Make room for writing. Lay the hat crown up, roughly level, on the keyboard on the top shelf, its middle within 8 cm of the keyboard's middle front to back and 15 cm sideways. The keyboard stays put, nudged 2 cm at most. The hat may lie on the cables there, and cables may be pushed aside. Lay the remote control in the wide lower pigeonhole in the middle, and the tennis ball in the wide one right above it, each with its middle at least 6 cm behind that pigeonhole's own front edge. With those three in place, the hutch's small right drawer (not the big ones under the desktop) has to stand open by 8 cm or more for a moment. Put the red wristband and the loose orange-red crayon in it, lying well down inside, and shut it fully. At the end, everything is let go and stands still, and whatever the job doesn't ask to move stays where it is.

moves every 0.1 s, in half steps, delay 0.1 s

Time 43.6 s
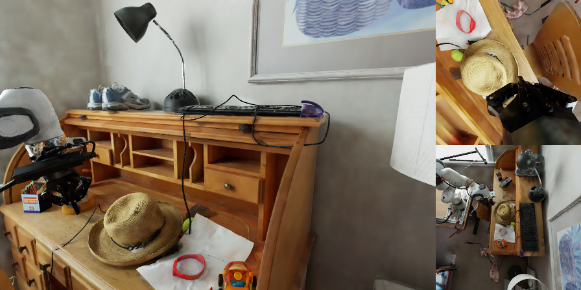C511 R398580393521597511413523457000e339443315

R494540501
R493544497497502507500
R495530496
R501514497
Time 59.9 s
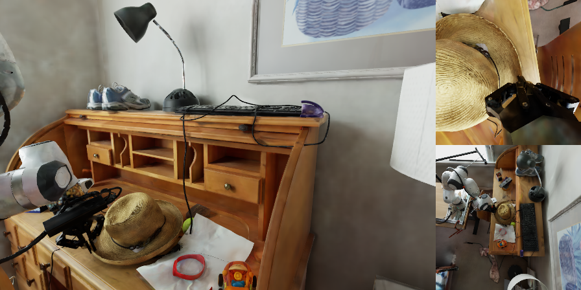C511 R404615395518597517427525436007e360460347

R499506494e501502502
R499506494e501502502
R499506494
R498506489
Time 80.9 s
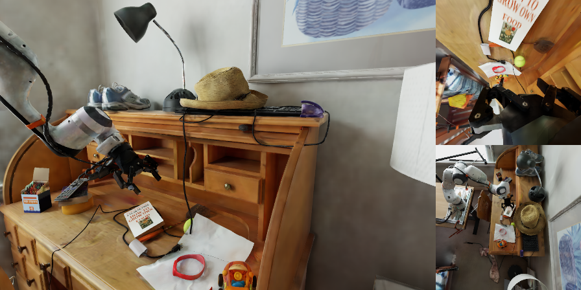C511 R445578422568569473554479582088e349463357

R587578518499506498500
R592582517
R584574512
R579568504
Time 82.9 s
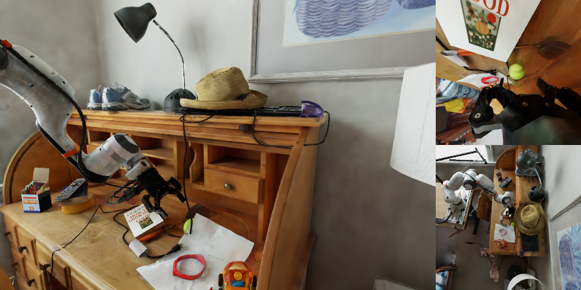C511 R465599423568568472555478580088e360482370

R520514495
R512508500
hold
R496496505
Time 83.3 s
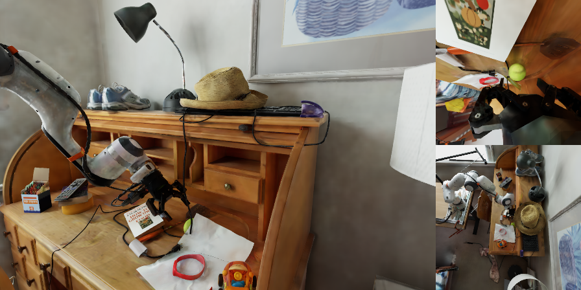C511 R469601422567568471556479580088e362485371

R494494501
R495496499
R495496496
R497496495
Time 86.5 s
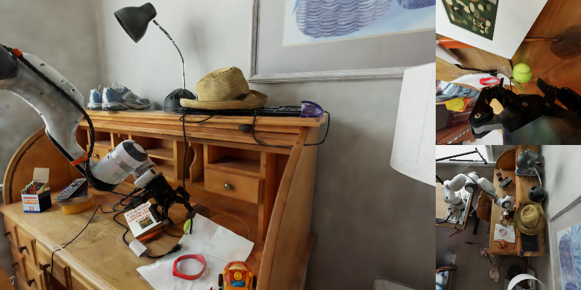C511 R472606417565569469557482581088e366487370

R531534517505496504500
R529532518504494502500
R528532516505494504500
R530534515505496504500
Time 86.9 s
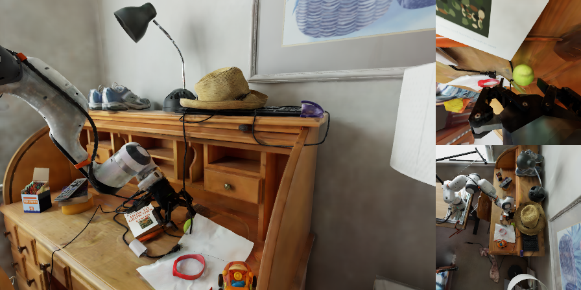C511 R475608416564570470556483581088e368489370

R532534514507496503500
R532532514505496501500
R525528515505496501500
R522524517504496502500
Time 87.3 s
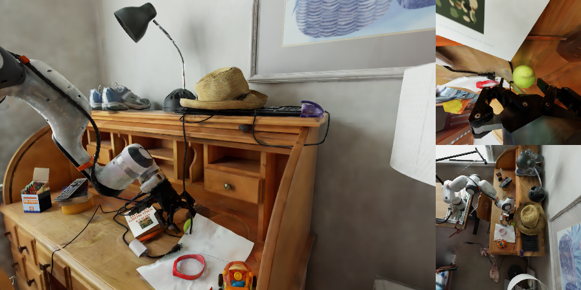C511 R476610415564571470556484581088e369490370

R518520519505496501500
R518520519505496501500
R517520518505496501460
R517518513503498501460
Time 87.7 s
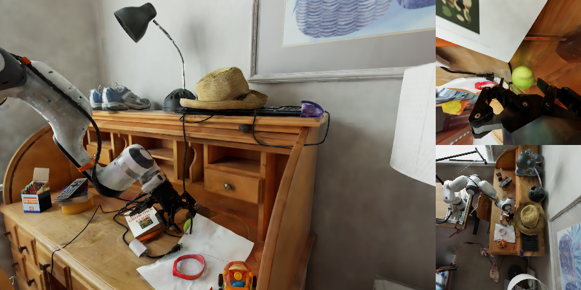C511 R477611416564571471556483581087e370491370

R512514509503498501460
R506508506500500500460
R502502503500500500460
R497500499500500500460
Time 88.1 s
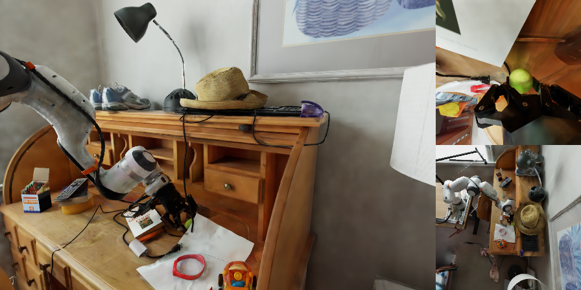C511 R479612418564572473555482582060e371493370

R496502498500500500460
R496500498500500500460
R496500498500500500460
R496500498
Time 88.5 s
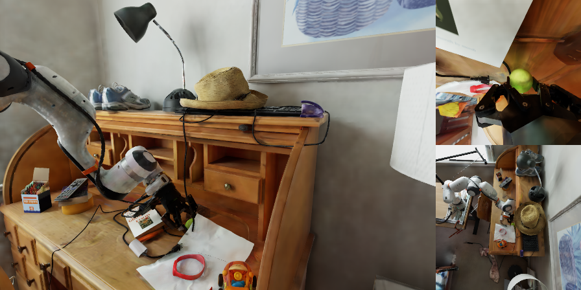C511 R479613418564572473555482582059e371493370

R496500498
R496500498
R496500498
R496500498
R496500498
R496500498
R496500498
R496500498
R496500498
R496500498
R496500498
R481490504
R468478510
R451462515
R440448520
R434428518
R433410512
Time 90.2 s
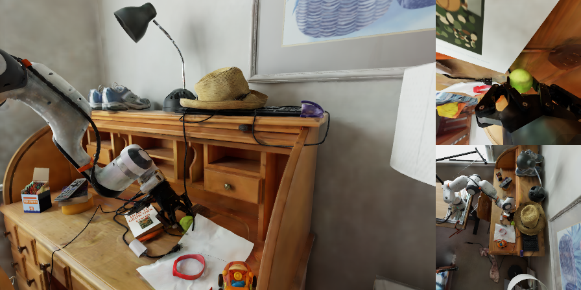C511 R473611421564573474553483583059e368490371

R432400508499506498490
R430396504499506498490
R451418497499506498490
R471442490499506498490
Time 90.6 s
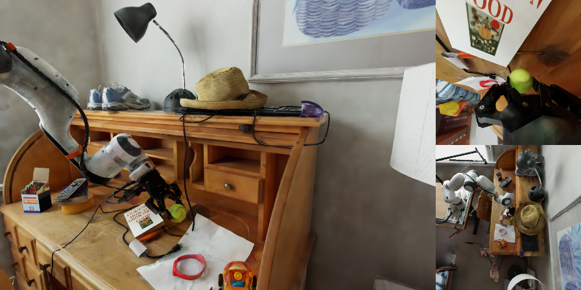C511 R462600426564573475553483583059e362482369

R491462485498508497490
R501474483498508497490
R506480490498506497490
R503486498
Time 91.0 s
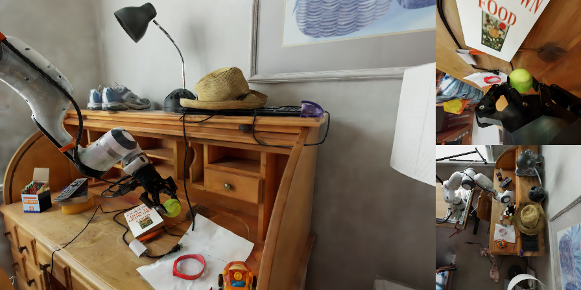C511 R460596423563572473555483582059e360478367

R504490502
R502496503
R501498506
R501500506
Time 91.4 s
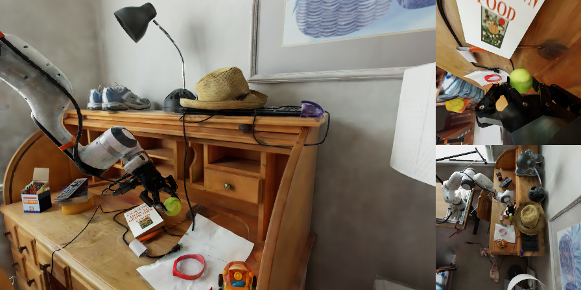C511 R460595423563572472555483581059e360477367

R501500506
R503500505
R504500502
R504500502
R504500502
R504500502
R504500502
R504502502
R503502501
R503502501
R503504501
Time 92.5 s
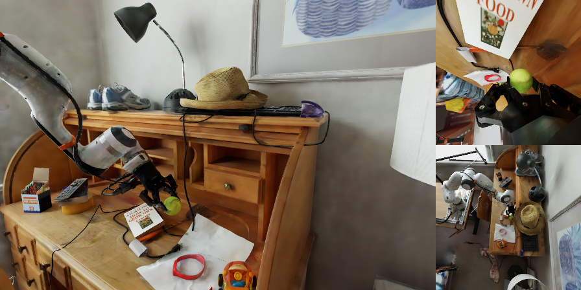C511 R460595424564572472555483582059e360477367

R503504501
R503504501
R503504501
hold
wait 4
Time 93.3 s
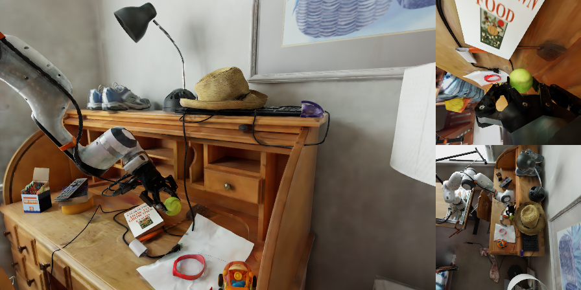C511 R460595424564572472555483582059e359477367

hold
R476472510496484498490
R448446522491468493490
R421422531488456491490
R396406532488450491490
R383402526487448494490
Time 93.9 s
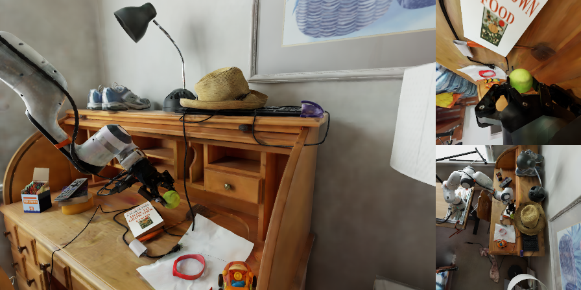C511 R457589429572566478542485590059e356474366

R382402517488446496490
R383406512486446497490
R386410508485446498490
R389414508483446499490
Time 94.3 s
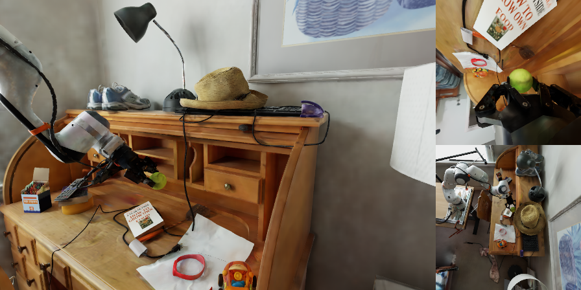C511 R442572437581558495513490599059e347463358

R391418512483444499490
R405426517485442495490
R417434524489442493490
R438450533491442489490
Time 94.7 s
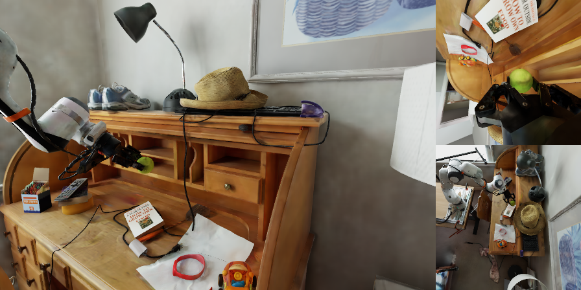C511 R431560444584553514487496599059e343456349

R454464539496444489490
R468474547501446486490
R475482552505448485490
R479484559505448485490
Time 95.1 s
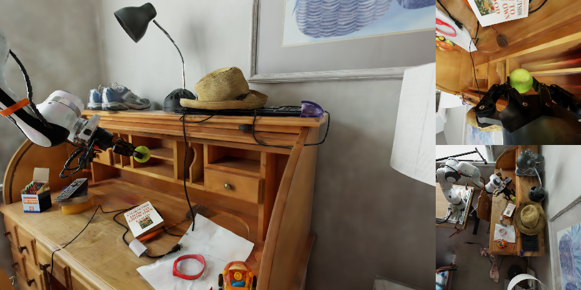C511 R428553452583544534463499593059e342453345

R483484569506448487490
R505494574504462491490
R524508574502474496490
R539522572500486500490
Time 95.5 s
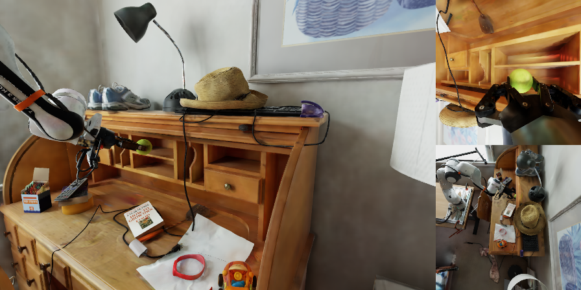C511 R427548462577534554443500582059e343454346

R544530569499492503490
R538532559498494504490e534544552
R533528550496494505490e535538539
R518522534497494507490
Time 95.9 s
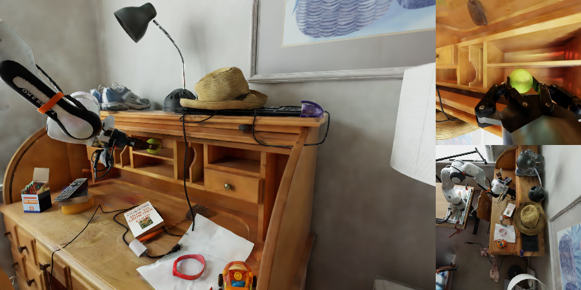C511 R434549470576531557440500580059e345459354

R509518518494494506490
R496514509494494506490
R489514504494494506490
R487514501494494506519
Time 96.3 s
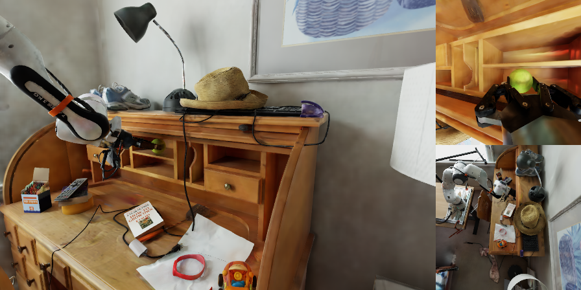C511 R437550473576531557440499580059e348462356

R487516498494494506519
R492514498493496504519
R496508498495498503513
R497504499497500502505
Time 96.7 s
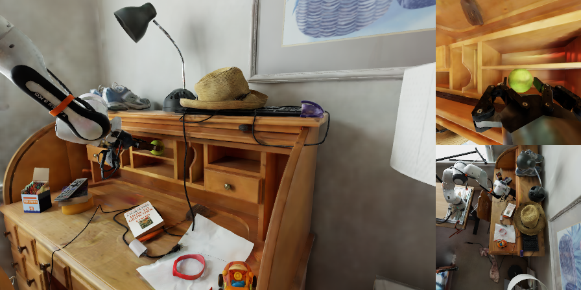C511 R436551474574533558439499579076e349462356

hold
hold
hold
hold
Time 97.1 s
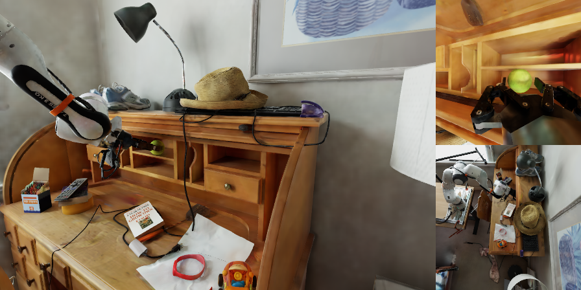C511 R436552474574534558438500578078e349462356

hold
hold
hold
R477502481
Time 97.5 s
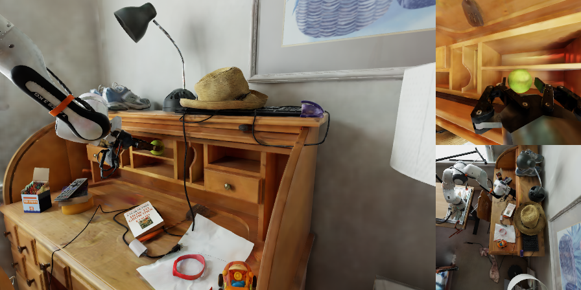C511 R436552474574535558439500579078e349462356

R454502462
R443506452500500500474
R438500446501500497474
R450496448502500496460
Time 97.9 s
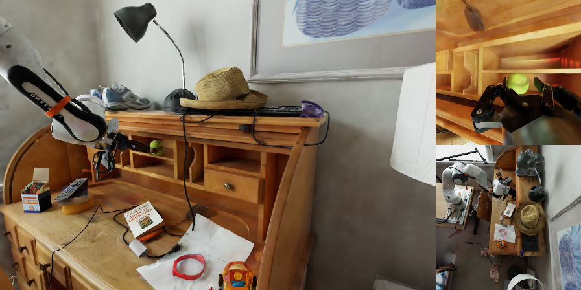C511 R432554472573536557438500579071e348461355

R464494452504502495464
R484494461504502495460
R499496471507500496468e508484474
R511492491507500496477e516494488
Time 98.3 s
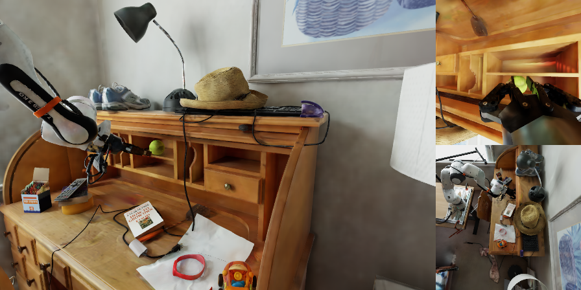C511 R428556467574537557439501579034e347459352

R523490507507500496487
R532488518507500496500
R536488532505498497500
R535494539504498495500
